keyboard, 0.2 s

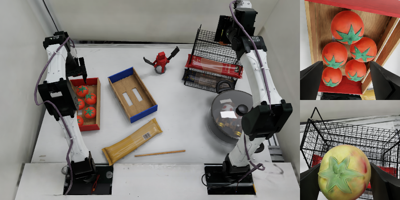R 332 626 678, 10 45 89, 99 1 -12, 64. L -351 830 566, -2 100 9, 96 -1 29, 69. Camera 951, 1 87 49, 100 -1 0

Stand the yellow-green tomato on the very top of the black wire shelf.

R> d6 r1 w3 e1 x6 L> x1
